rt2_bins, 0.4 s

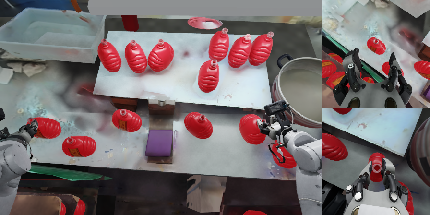R 531 -363 151, 70 25 -67, 33 -94 0, 24. L 462 527 237, 63 39 -67, 53 -85 0, 79. Camera 245 39 923, 40 0 -92, 1 -100 0

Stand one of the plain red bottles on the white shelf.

0 128 128 162 128 127 128 255 128 128 128 128 128 128 85
